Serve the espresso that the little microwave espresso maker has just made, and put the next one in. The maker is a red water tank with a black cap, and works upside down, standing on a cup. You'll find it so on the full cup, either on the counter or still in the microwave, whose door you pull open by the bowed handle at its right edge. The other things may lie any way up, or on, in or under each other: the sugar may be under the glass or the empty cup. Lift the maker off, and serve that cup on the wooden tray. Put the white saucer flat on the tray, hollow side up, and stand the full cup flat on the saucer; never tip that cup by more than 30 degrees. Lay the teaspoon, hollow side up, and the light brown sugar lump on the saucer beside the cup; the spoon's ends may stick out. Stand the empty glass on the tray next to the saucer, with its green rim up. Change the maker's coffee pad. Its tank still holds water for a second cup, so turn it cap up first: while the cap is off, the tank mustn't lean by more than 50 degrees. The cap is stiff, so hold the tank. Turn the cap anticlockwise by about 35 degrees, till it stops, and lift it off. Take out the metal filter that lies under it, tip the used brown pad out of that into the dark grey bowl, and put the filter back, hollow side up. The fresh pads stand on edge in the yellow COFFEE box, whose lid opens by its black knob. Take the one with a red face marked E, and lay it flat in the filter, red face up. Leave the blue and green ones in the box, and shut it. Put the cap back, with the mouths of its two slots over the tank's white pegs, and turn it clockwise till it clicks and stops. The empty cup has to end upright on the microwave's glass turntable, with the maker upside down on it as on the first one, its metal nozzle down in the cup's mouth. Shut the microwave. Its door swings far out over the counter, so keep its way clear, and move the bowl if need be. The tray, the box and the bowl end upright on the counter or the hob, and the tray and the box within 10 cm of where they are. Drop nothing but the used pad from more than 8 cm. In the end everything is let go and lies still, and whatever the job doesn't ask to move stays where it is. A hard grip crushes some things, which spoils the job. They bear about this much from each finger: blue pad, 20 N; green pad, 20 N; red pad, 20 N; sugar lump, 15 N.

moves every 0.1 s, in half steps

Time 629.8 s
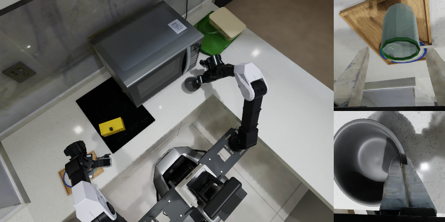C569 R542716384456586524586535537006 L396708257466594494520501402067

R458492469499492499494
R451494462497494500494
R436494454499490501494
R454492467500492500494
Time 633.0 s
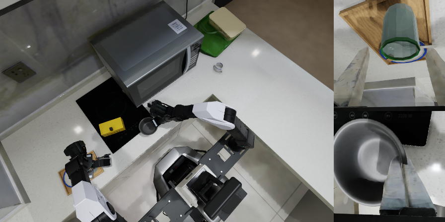C569 R475713318448585509570536562006 L396708257466594494520501402068

R463498460503494503494
R456498453503494503494
R447496442503492505494
R463500457502494504494
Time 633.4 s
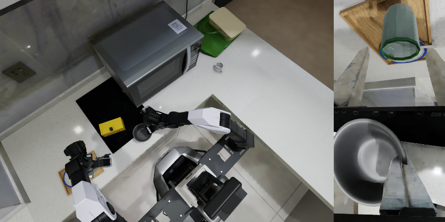C569 R467713310446584508567536565006 L396708257466594494520501402068

R465502458500494503494
R457500452502494504494
R447498445503494505494
R465502455500494503494
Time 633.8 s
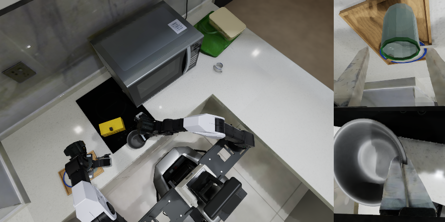C569 R459712301444582507563537568006 L396708257466594494520501402068

R465508458500494503494
R460510454502494504494
R453508450503494505494
R466510454503494503494
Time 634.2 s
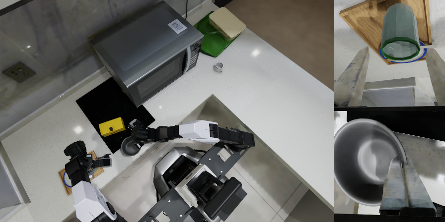C569 R452713292441581507560538571006 L396708257466594494520501402068

R477522472
R486530485501496501494
R490530491
R493524493
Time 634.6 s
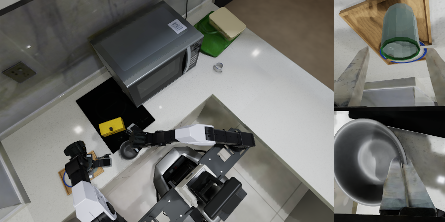C569 R449719289441580506558537572006 L396708257466594494520501402068

R491518492
R491514495
R491510495501498501494
R491508495
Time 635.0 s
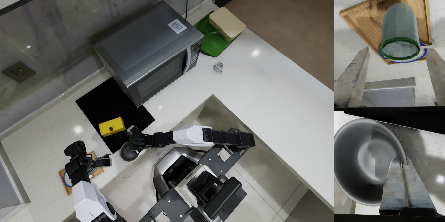C569 R449722288442581506558537573006 L396708257466594494520501402068

R491508495
R491504495
R494502498500498503524
R497502500500498500524
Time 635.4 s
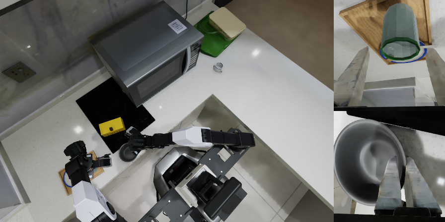C569 R447723287440580506557537573020 L396708257466594494520501402068

R501500501500500500517
R501500501
hold
hold
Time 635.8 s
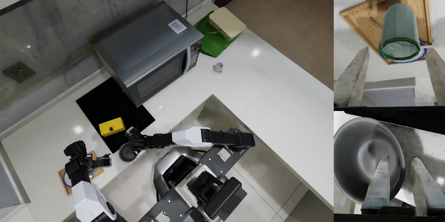C569 R447724287441580506557537573029 L396708257466594494520501402068

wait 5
R511478499
R523454499
R540422512504502504500
R553400525510504509500
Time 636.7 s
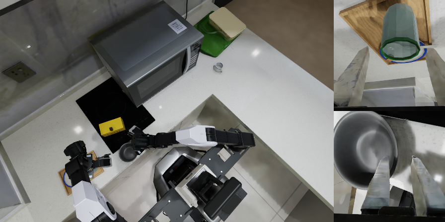C569 R454718288442581508558534574029 L396708257466594494520501402068

R554412542515506510500
R548430551512506511500
R546448559512506508500
R533466545509506505500
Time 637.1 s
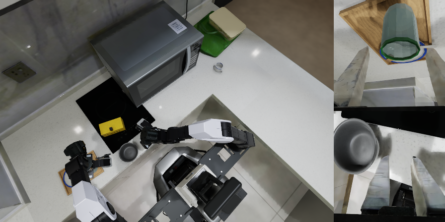C569 R463707297439577517559531575029 L396708257466594494520501402068

R531470543507506507507
R539472553509504505507
R548472566510508504500
R530472548507508507500
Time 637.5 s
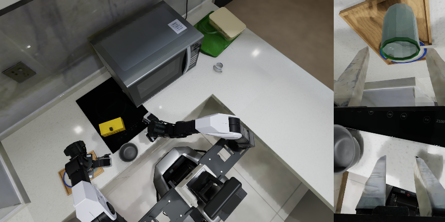C569 R470705306438575523561528575035 L396708257466594494520501402068

R530474545507506507500
R539476553510504504500
R548476564512508505500
R533476548507506507500
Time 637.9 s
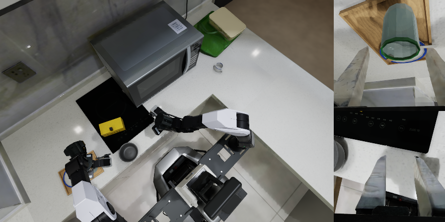C569 R476702315437572529562524575035 L396708257466594494520501402068

R534478546507506504508
R539476556509506505508
R547476565510508506500
R534480546506506505500
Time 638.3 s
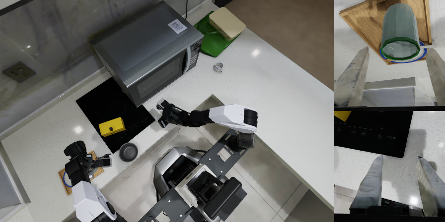C569 R484699325436568536564521574043 L396708257466594494520501402068

R534480543507506504500
R539480553510504506500
R548478564510506506500
R535482545507506504500
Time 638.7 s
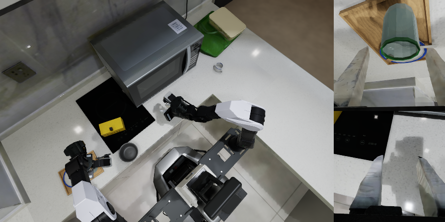C569 R491696334436564541565518574043 L396708257466594494520501402068

R534480543507508504513
R539480553510506506513
R549480565510508506506
R537484546507506504500
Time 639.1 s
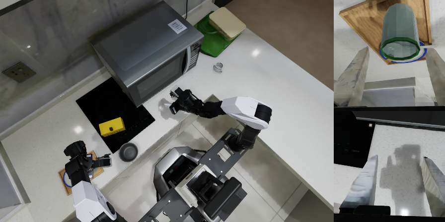C569 R498693344435560548567515572055 L396708257466594494520501402068

R535482545507506504500
R540480551510506506500
R551480563510510506500
R538486544507508504500
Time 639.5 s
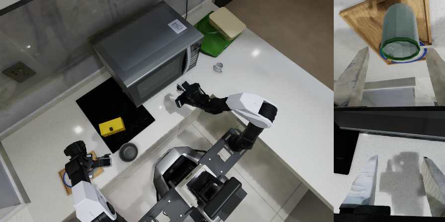C569 R505691353436555553569513571055 L396708257466594494520501402068

R535484545509506505500
R542484553512506505500
R552482565512510505500
R537488543507506504500
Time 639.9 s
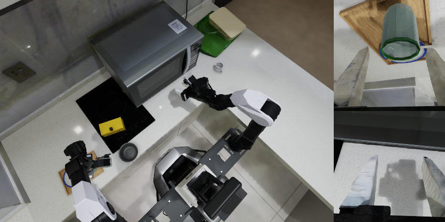C569 R512688362436549559571510569055 L396708257466594494520501402068

R535486545509506505500
R542486553512506505500
R552484565512510505500
R538492544506508502500
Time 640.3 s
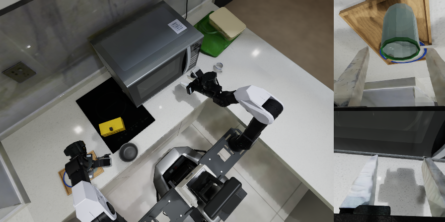C569 R519684372436542565573507567055 L396708257466594494520501402068

R537492546507508504500
R537490554512506505500
R544492562513508503500
R536500547507506501500
